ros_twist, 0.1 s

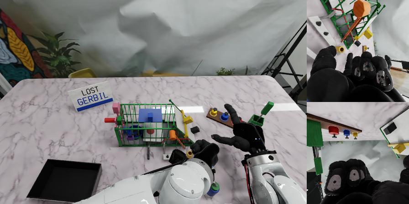R 514 -286 118, 63 58 -52, -77 40 -50, 96, tips -48 -86 199, -44 -209 193, 4 -124 127, 12 -119 122, 28 -129 114. L 414 -144 86, 52 33 -79, 56 -83 2, 40, tips -33 131 188, -32 179 187, -11 135 117, 3 131 110, 8 131 91. Camera 160 -9 615, 69 1 -73, 2 -100 1

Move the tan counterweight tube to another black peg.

right_twist: {linear: {x: 0.000, y: 0.000, z: 0.000}, angular: {x: 0.00, y: 0.00, z: 0.00}}
right_gripper: {position: 0.096}
right_thumb: {thumb_x: 0.000, thumb_y: 0.000, thumb_z: 0.000}
right_index: {index_x: 0.000, index_y: 0.000, index_z: 0.000}
right_middle: {middle_x: 0.000, middle_y: 0.000, middle_z: 0.000}
right_ring: {ring_x: 0.000, ring_y: 0.000, ring_z: 0.000}
right_little: {little_x: 0.000, little_y: 0.000, little_z: 0.000}
left_twist: {linear: {x: 0.005, y: -0.009, z: -0.006}, angular: {x: 0.02, y: -0.04, z: -0.02}}
left_gripper: {position: 0.039}
left_thumb: {thumb_x: 0.000, thumb_y: 0.000, thumb_z: 0.000}
left_index: {index_x: 0.000, index_y: 0.000, index_z: 0.000}
left_middle: {middle_x: 0.000, middle_y: 0.000, middle_z: 0.000}
left_ring: {ring_x: 0.000, ring_y: 0.000, ring_z: 0.000}
left_little: {little_x: 0.000, little_y: 0.000, little_z: 0.000}
